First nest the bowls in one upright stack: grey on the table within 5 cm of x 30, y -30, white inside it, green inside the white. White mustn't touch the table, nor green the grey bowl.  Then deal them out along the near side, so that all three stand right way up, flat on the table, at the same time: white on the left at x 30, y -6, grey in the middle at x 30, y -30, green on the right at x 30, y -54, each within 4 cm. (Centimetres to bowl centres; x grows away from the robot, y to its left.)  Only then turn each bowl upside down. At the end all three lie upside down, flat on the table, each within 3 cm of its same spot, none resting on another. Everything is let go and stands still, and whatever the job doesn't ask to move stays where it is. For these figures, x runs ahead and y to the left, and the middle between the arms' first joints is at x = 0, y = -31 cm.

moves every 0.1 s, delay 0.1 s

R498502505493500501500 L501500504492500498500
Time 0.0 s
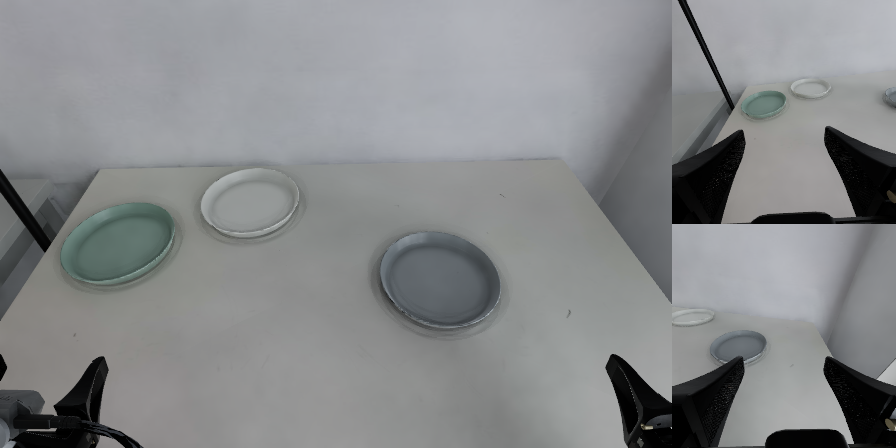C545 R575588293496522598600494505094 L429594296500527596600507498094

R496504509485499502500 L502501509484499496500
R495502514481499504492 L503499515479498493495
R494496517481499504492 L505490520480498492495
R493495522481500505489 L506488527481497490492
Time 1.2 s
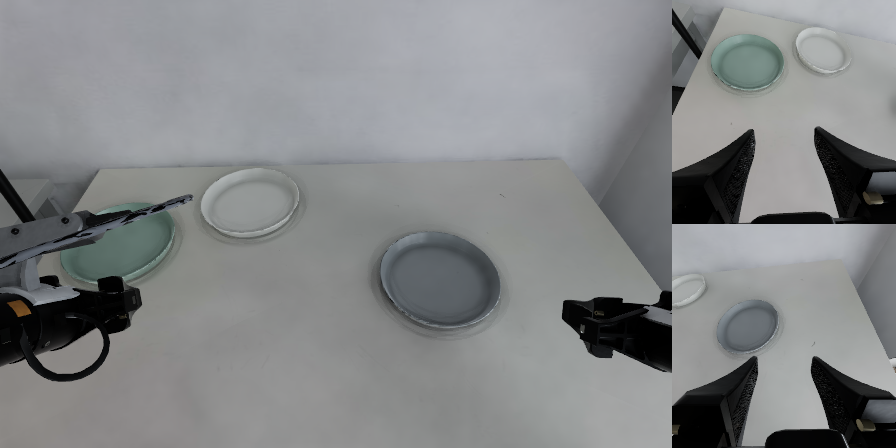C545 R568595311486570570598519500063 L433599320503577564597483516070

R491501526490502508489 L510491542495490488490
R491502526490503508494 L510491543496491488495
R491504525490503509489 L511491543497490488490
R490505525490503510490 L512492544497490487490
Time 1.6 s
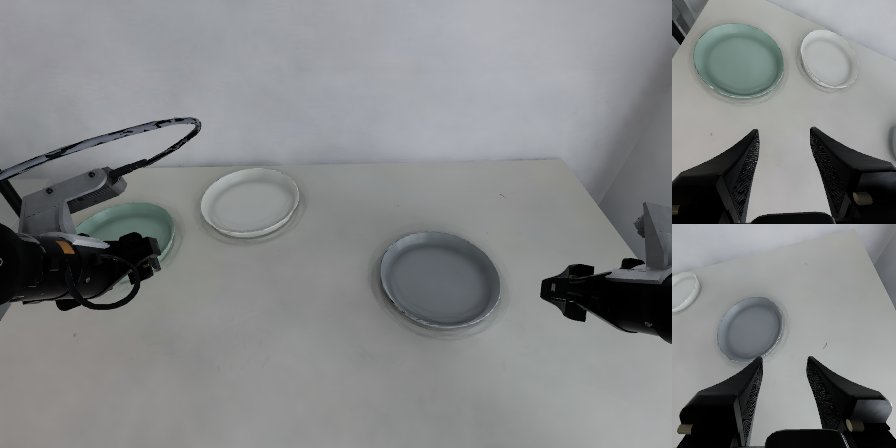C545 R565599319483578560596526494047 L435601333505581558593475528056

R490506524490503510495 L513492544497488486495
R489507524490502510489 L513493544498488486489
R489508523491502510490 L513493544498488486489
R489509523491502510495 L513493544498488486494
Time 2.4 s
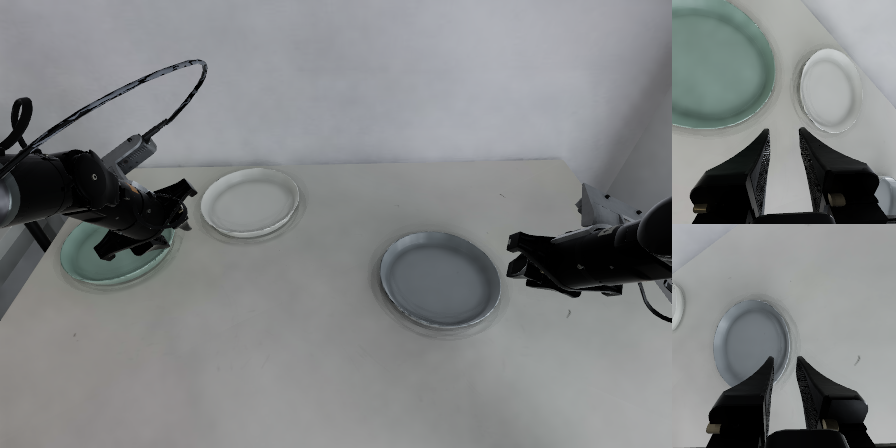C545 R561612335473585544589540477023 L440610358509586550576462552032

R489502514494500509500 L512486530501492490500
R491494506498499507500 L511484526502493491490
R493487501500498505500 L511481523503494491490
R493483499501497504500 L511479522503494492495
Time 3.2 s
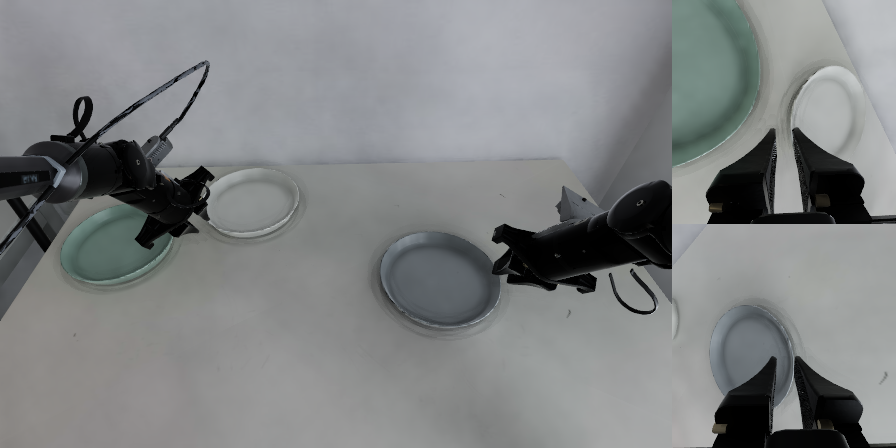C545 R559616339469586540585544472023 L442619371512587547564457564022

R496488498501498502500 L510470512504498495500
R498493499 L509469512504498495500
R499497499 L509469511505498495500
L509468509505499495500
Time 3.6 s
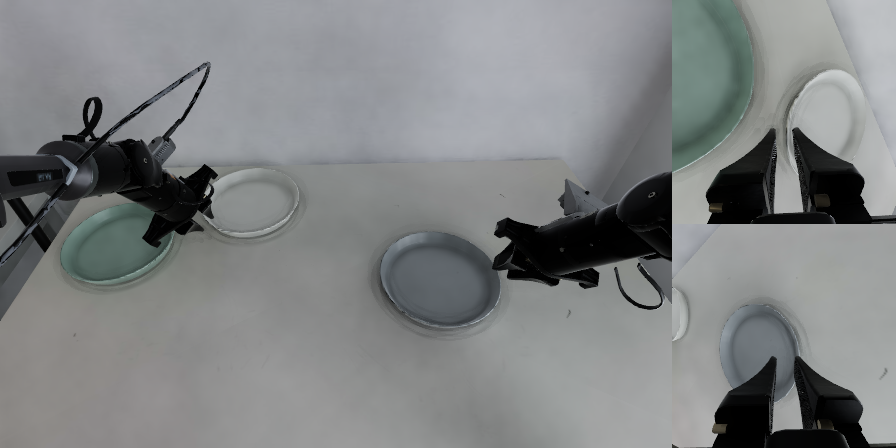C545 R558613338467585540585545474023 L443621374512588547561456566022

L509466507505499496500
L508464506505500497500
L508464505505500497500
L508464505505500497500
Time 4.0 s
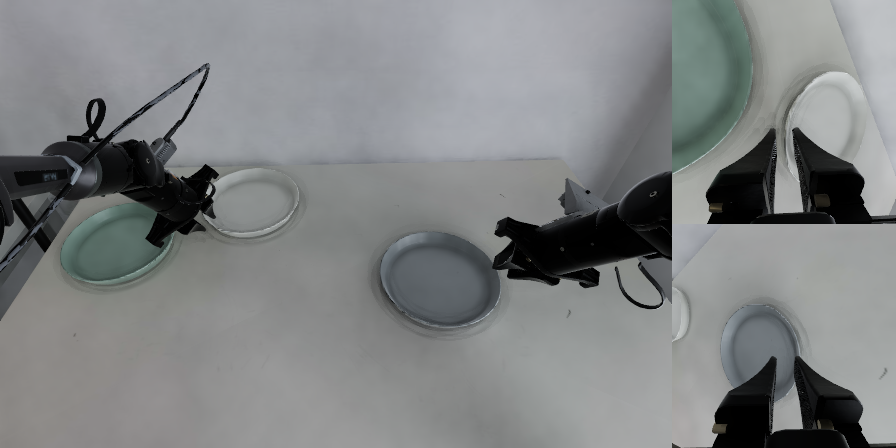C545 R558612338466585540585546474023 L443622374513588547559456567022

L508464504505500497500
L506468503505500498500
L504475503504500498500
L502486502
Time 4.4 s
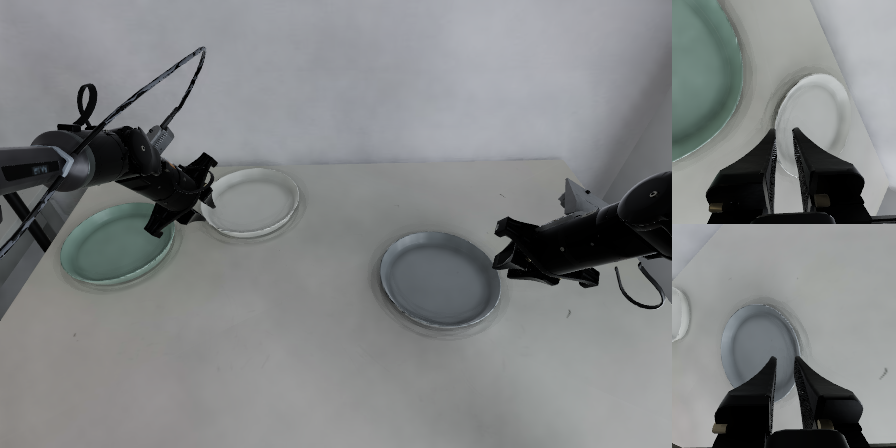C545 R558612338466585540585546474023 L445614376514586550559452565022

L501495500
hold
hold
hold
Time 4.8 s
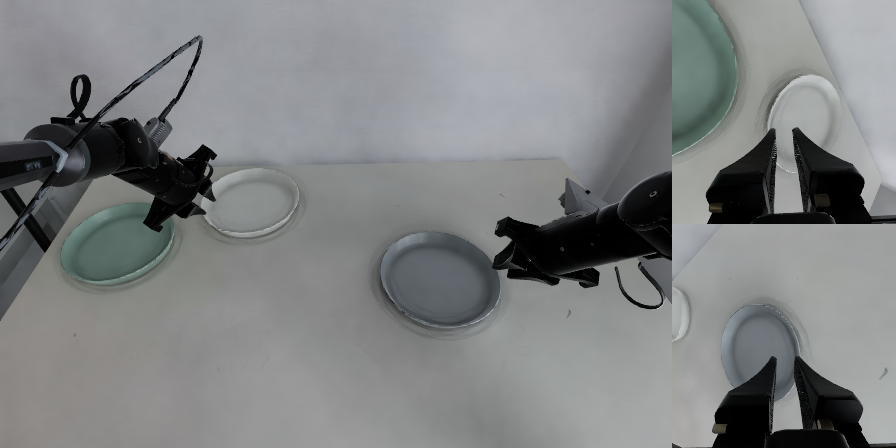C545 R558612338466585540585546474023 L445613376515585550558451565022

hold
R501507497498500500500 L501507496499501501500
R502514493496501500500 L502513491497501501500
R502519493494501500500 L501518492496501501500
R502522494493501500500 L500518495496500501500
R502522496493501500500 L500517498497500501500
R501519496494500499500 L499518498496500501500
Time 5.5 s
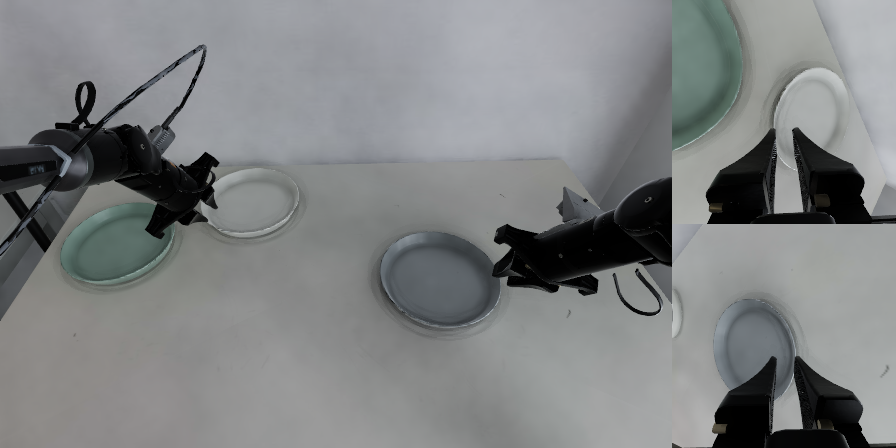C545 R559617337466587536585545471023 L446616373515587547558454567022

R501514497496500500500 L498516498497500501500
R500512499497500500500 L499514500
R499512499497500499500 L499514501
R499513500496500499500 L499515502498500501500
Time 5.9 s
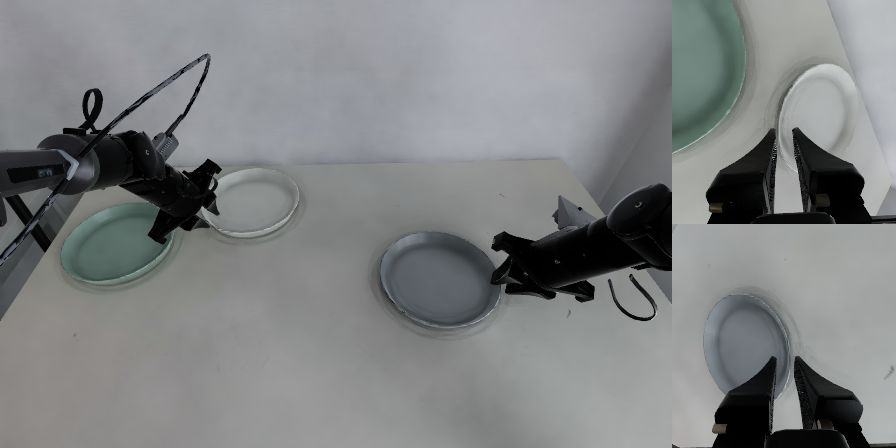C545 R559620336466588533585544470023 L446619373515588545559455568022

R498513501496500500500 L499515502
R498510501 L499512502
R498506501 L499507503
R498504501 L499505502
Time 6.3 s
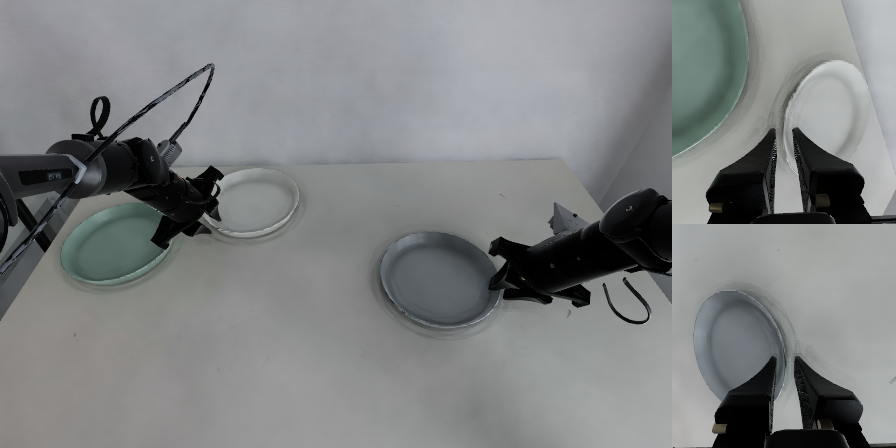C545 R559623336466589531585543468023 L446622373515589543559457568022

R498503501 L499504502
R498503501 L499504502
R498502501 L499504502
L499504502
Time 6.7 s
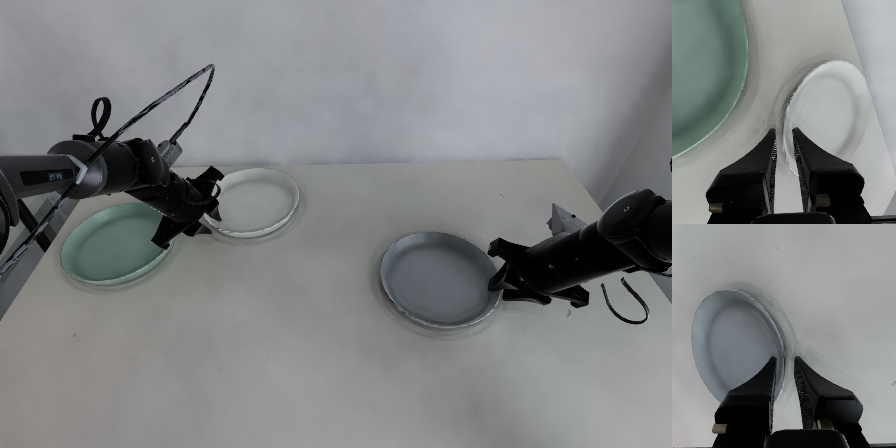C545 R558623336466589530585543468023 L446623373515589543559457568022

L499502501
hold
hold
hold
R501500500500500499478 L499500500499501500478
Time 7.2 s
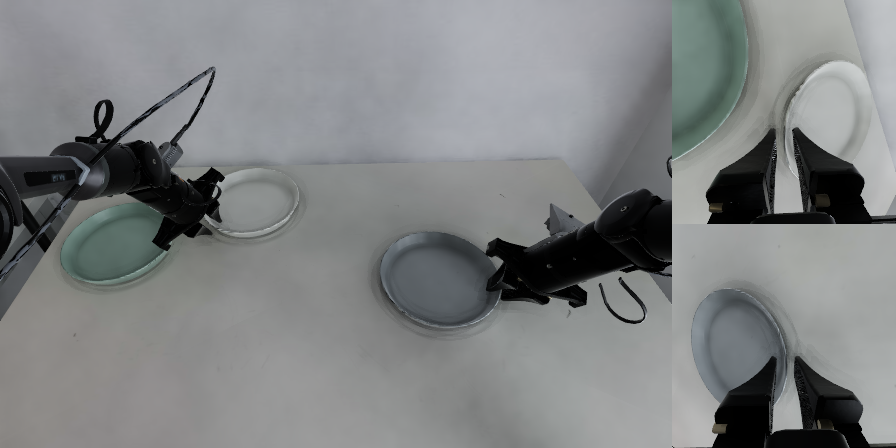C545 R558623337466589530585543469023 L446623373515589544559457568022

R501500500500500499478 L499500500499501500478
R501500500500500500491 L500500499499501500492
L501501498
L501501498
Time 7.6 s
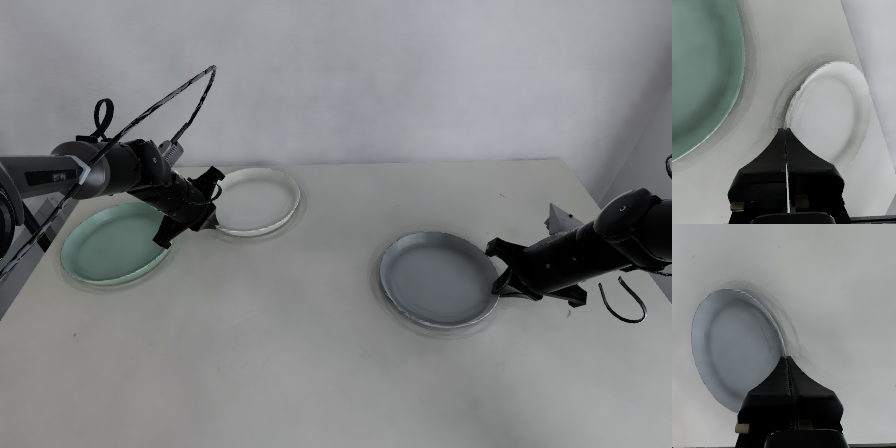C545 R558623337466589530585543468003 L446623374515589544559456568003

L501501498
R501484500505500500498 L501486498502500500497
R501467500510500500498 L501471499506500499497
R491458497513497500498 L498460496507503500497
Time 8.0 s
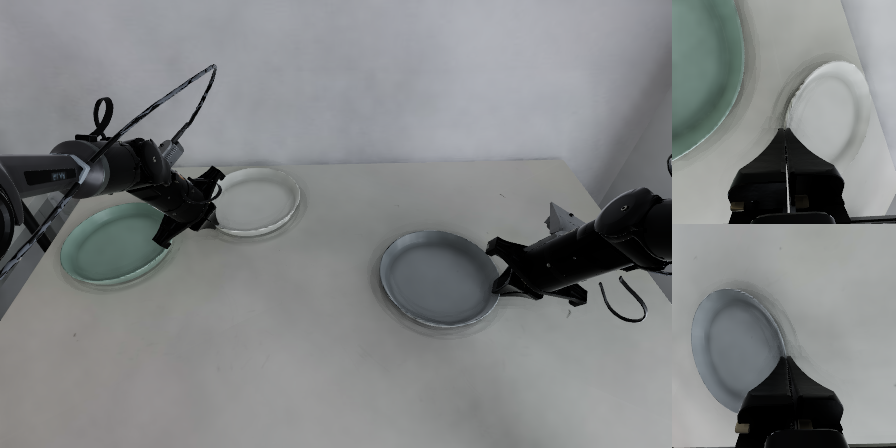C545 R558620337466588533585544470003 L446621373515588544559456567003

R481458493513495501498 L495454495507506502497
R470473488508492501498 L492467492503509503497
R462486484503490501498 L490481490500511503497
R458494483501490501498 L490490490498512503497
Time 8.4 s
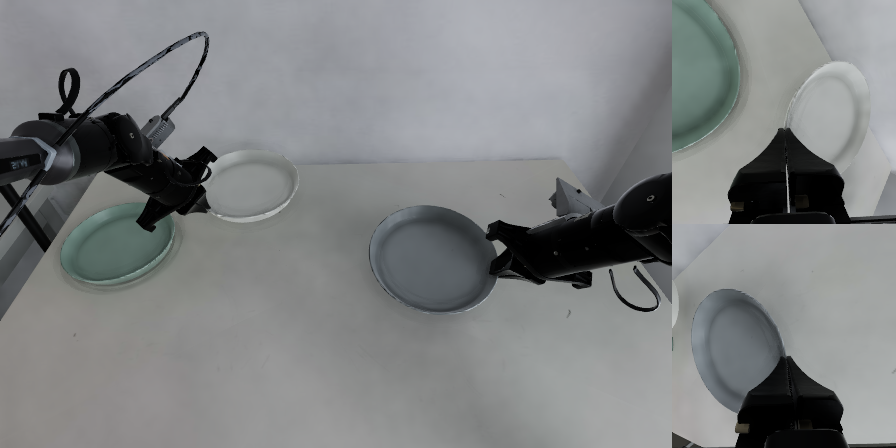C545 R550609335463584539587546483003 L445611371517587545568456559003

R470497488500493501498 L493492495499508502497
R471499488499493501498 L493492495499508501497
R467500487499493501498 L493493494499509500497
R461501485499491501498 L491493492498511500497
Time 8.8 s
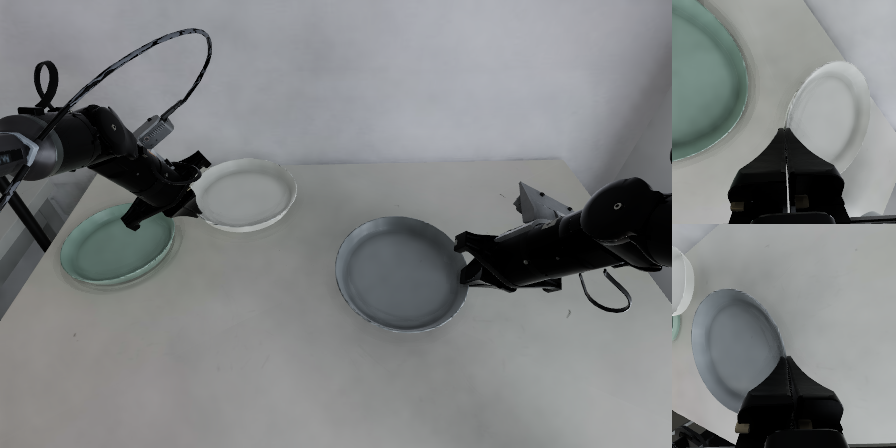C545 R539609331459584535588546492003 L442610368520590540576460552003

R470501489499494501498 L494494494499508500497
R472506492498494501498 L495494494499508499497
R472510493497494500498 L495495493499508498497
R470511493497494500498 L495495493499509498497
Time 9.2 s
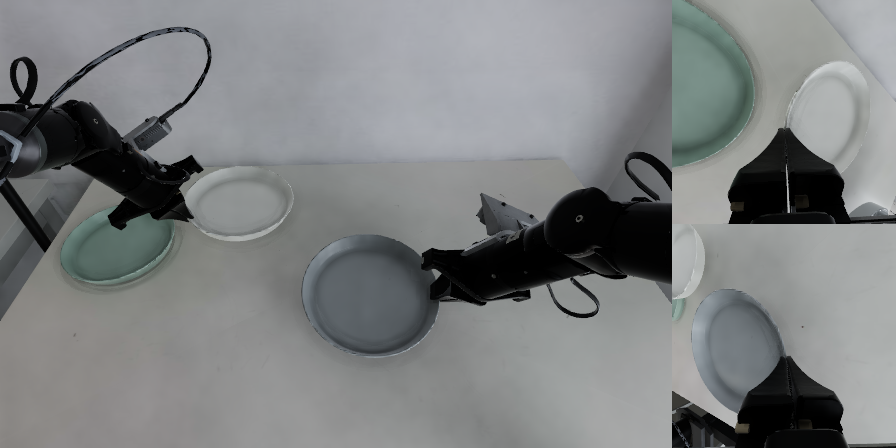C545 R529612326456585527589546500003 L440610365523591535582463543003

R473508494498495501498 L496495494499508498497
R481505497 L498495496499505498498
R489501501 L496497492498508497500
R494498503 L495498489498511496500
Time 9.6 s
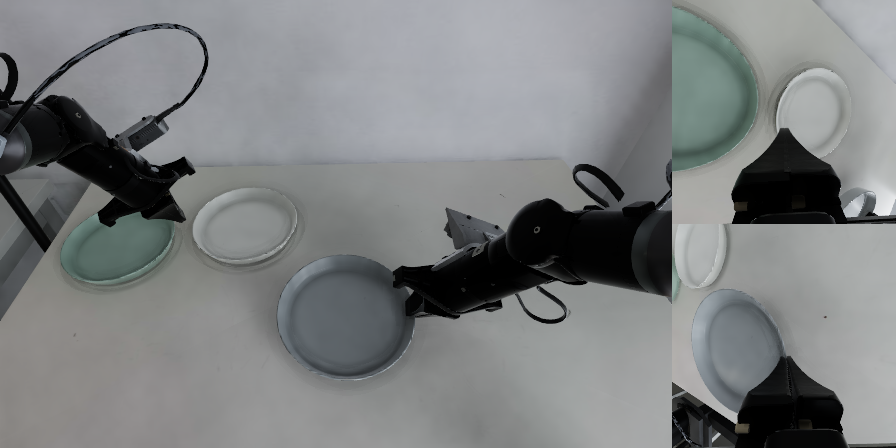C545 R522615323455586522589545504003 L438609364526591532586463535000

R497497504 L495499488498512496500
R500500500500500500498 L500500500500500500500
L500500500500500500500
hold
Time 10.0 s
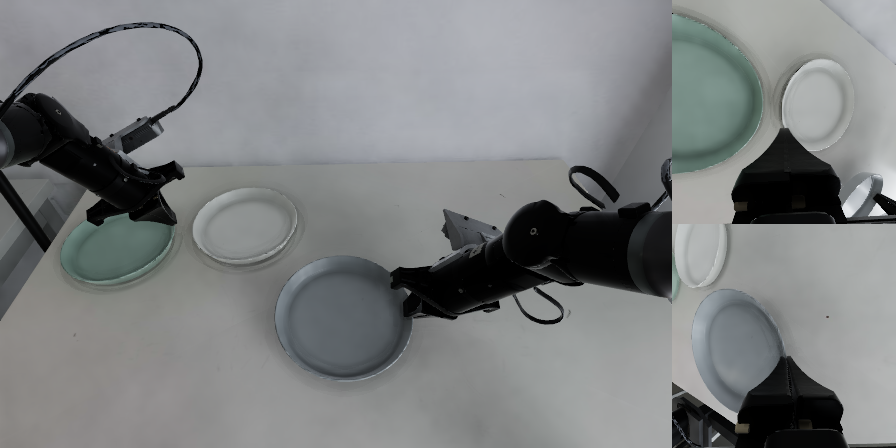C545 R522615323455586523589545504003 L436609362528591530589463529000

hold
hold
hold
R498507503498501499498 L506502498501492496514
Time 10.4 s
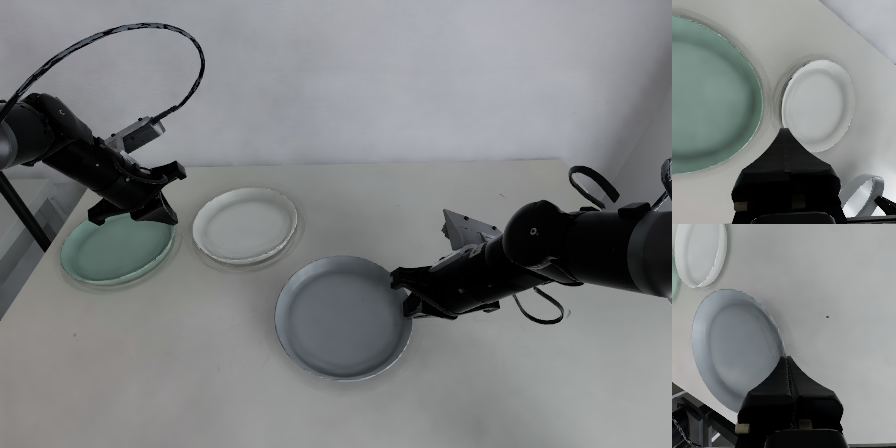C545 R522615323455586523589545504003 L436609362528591530589463528000

R496515506495502498498 L510504498503485495509
R496520505494502497498 L514506498504480493510
R497521502494501497498 L517507498505477493505
R498515500496500498498 L518507499506477492511
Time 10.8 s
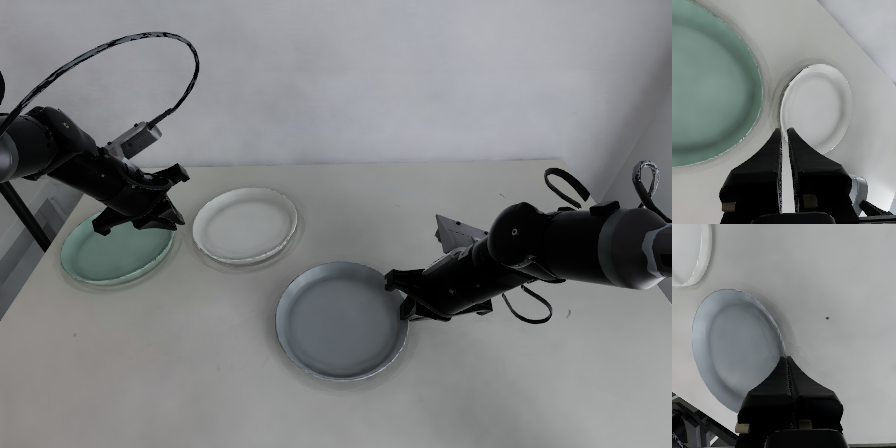C545 R522621325458589518590543500003 L439610361527589537581459541013

R499510500497500499498 L517506499507477492508
R499503501499500500520 L510504501505484494500
R499502500499500500520 L504501502503490497500
R499501499499500500514 L501500502502495499500
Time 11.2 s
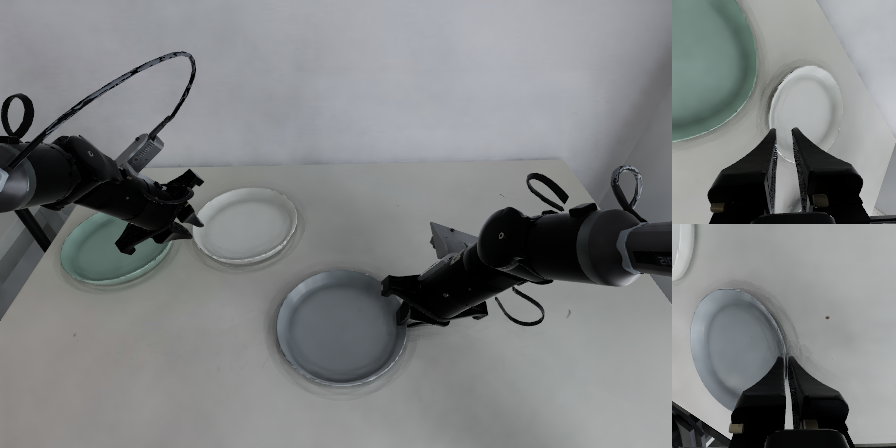C545 R522624325459590516591542500021 L444612361525585546571452552021

L499501501501497500500
hold
hold
hold
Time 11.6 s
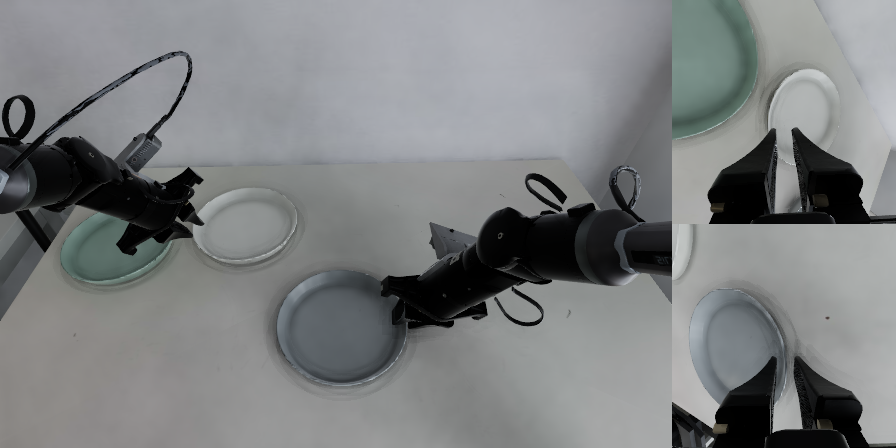C545 R522624325459590516591542500022 L444612361524585547569451553021

R501484499503501502500
R502470498507501504500
R502471498507501504500
R512472494505505503500
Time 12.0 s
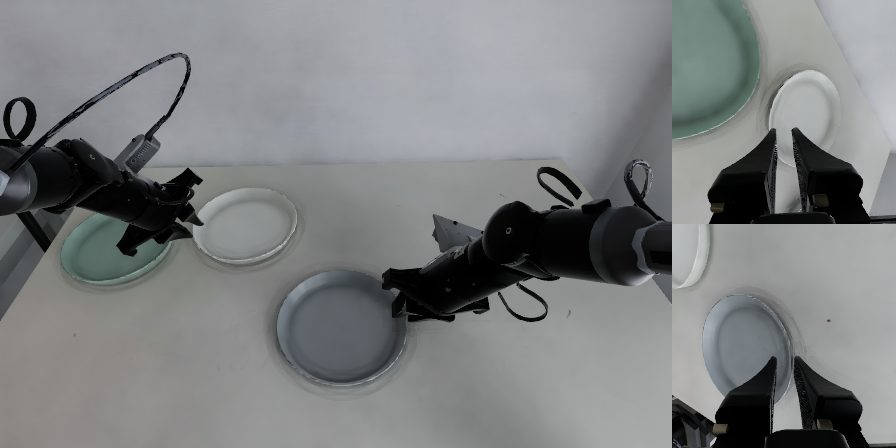C545 R521617326456587522590544502022 L444612361523585548569451554021

R522474490503511503500
R522481491502510502500
R526488491500512501495
R527495491498513501495
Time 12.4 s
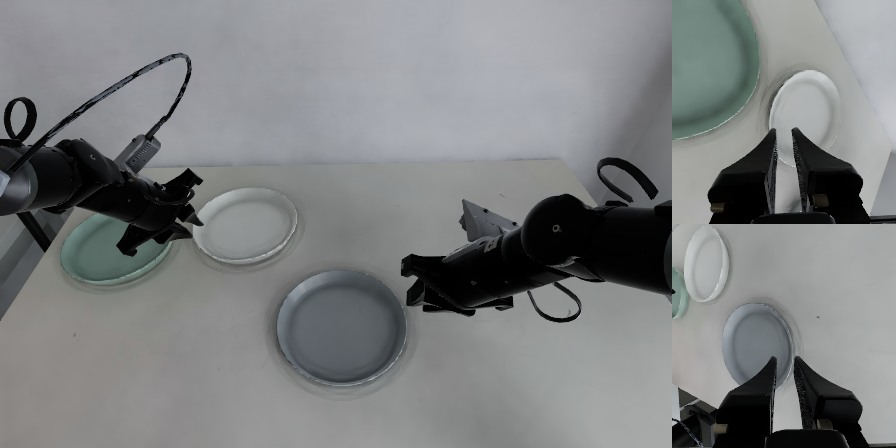C545 R526609323456585528588547494021 L443612361523585548569451554021

R528497491497514501500
R521499493498510500500
R518500494499509500500
R517501495499508500500
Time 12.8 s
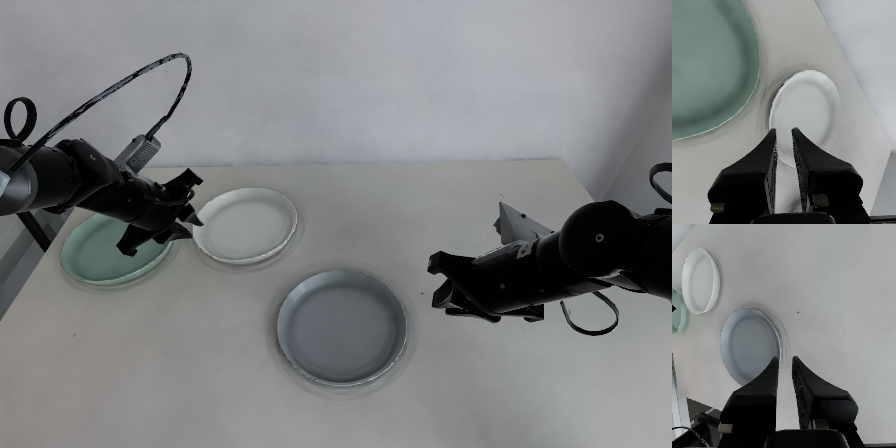C545 R533607320459585532586548483018 L443612361523585548569451554021

R516501496499508500500
R515501497499507500500
R513502497499506500500
R513503497499506500500
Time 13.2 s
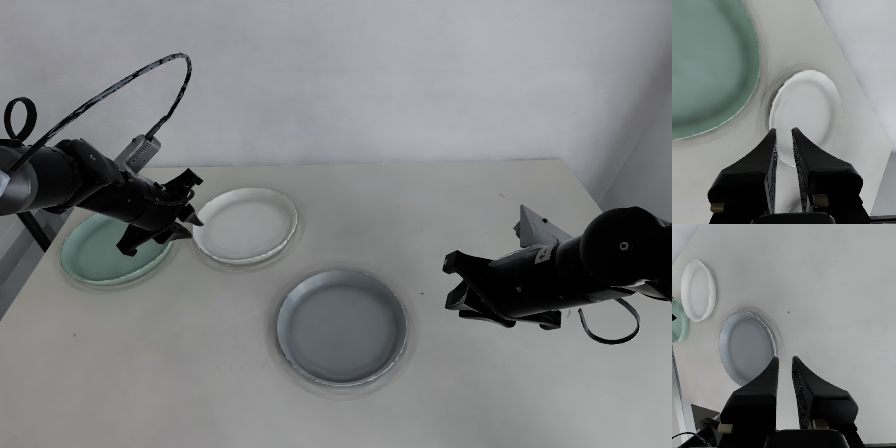C545 R537606319460585534584549476018 L443612361523585548569451554021

R513503497499506500500
R512503497499505499500
R509503498500504499500
R507504499
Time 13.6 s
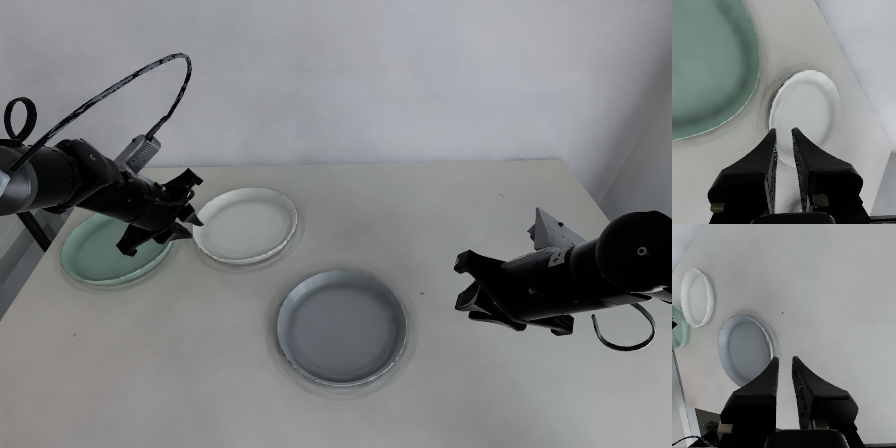C545 R539606318461585535582549472018 L443612361523585548569451554021

R506504500
R505504500
R505504501
R504504501
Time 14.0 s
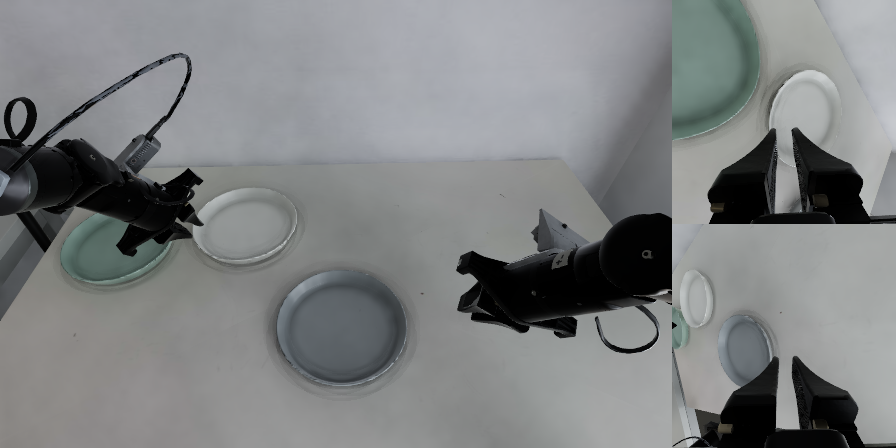C545 R539606317461585535582549471018 L443612361523585548569451554021

R504503501
R502502502
R502501502
hold
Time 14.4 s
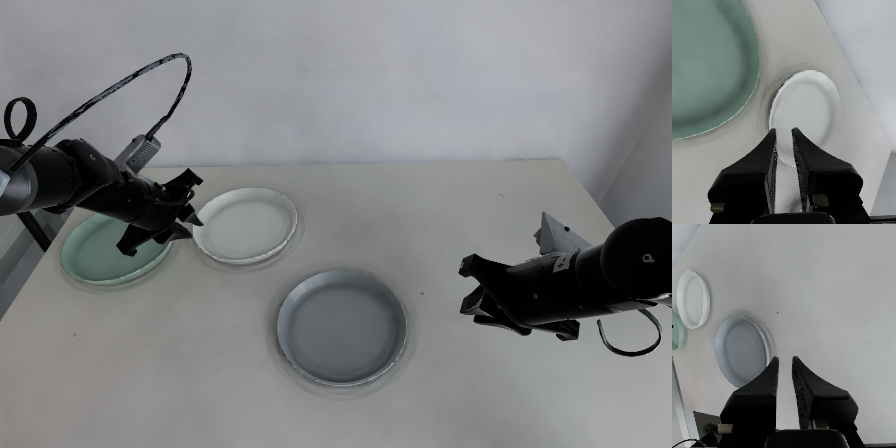C545 R540607318462585536582549471018 L443612361523585548569451554021

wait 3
L500509500498500500500
L499516499496500500500
L499520499495500500500
L499521500495500500500
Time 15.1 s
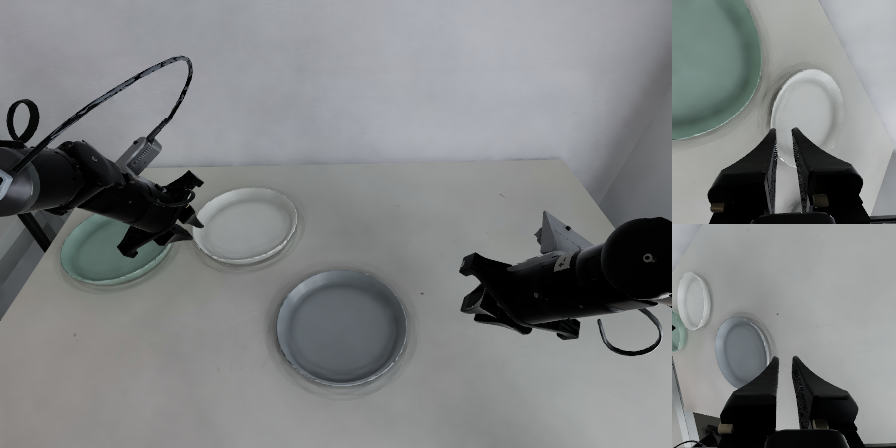C545 R540607318462585536582549471018 L443615361523586546569452555021

L500519501496500500500
L500515502497500500500
L500512503
L501510503498500500500
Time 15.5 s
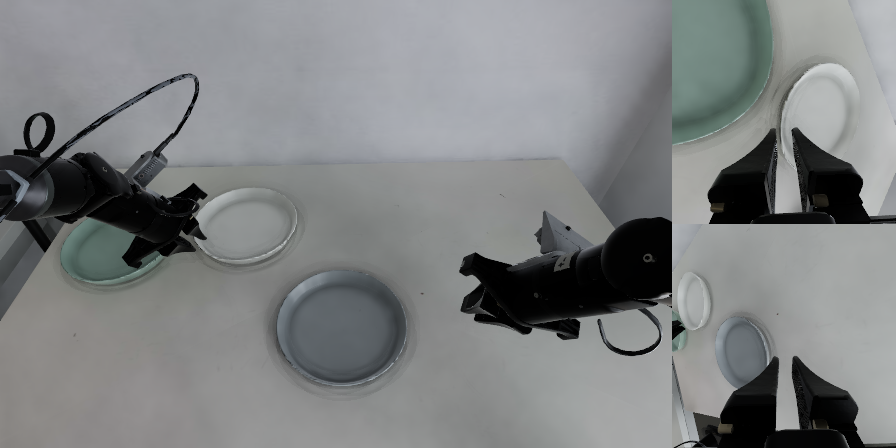C545 R540607318462585536582549471018 L443620360523588542569455557021

L501510504
L502510504498500499500
L501507504
L501503503
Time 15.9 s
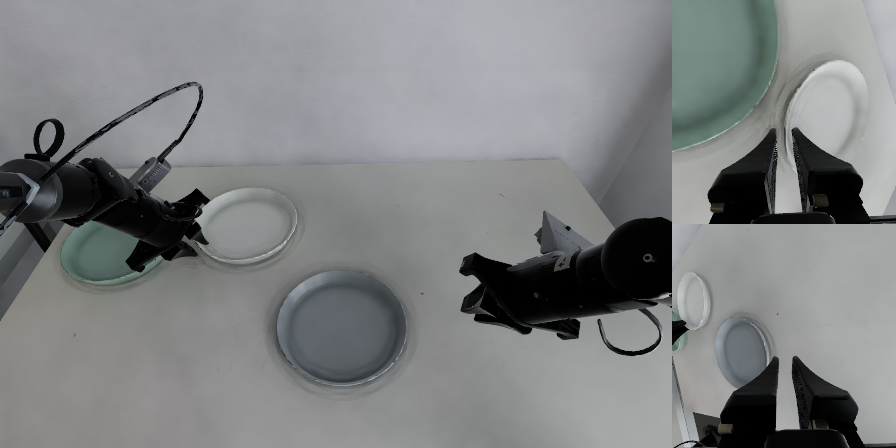C545 R540607318462585536582549471018 L443623361523589540569456558021

L501501502
L502501502
L502501502
L502501502
L501501502
hold
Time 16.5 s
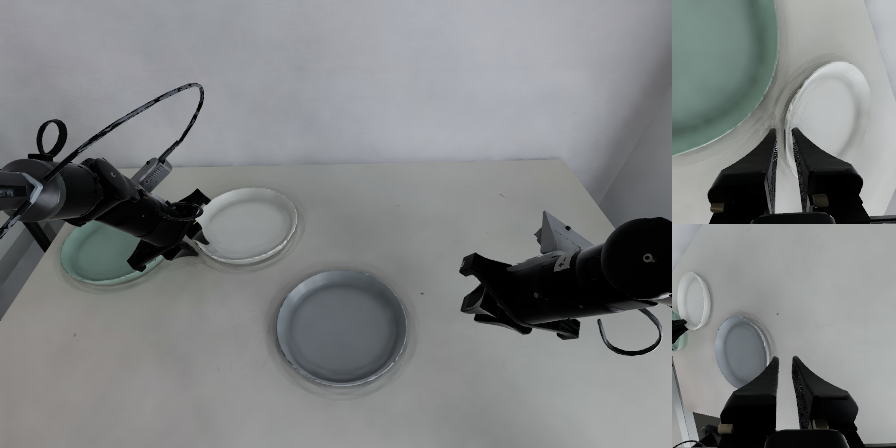C545 R540607318462585536582549471018 L443623361523589540569456558021

hold
hold
hold
hold
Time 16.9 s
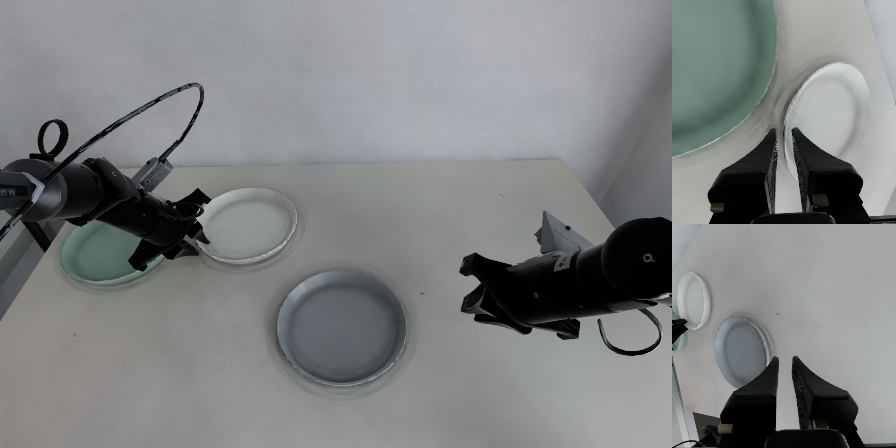C545 R540607318462585536582549471018 L443623361523589540568456558021

hold
L501500499500500500479
L500500499500500500479
L500500499500500500492
hold
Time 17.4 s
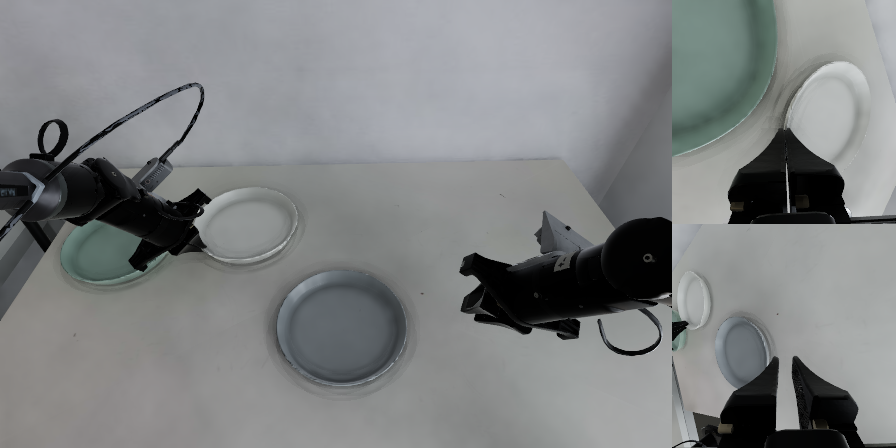C545 R540607318462585536582549471018 L443623361523589540569456558003

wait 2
L500485500503500500497
L500470500507500500497
L504459497509501500497
L507453494511502500497
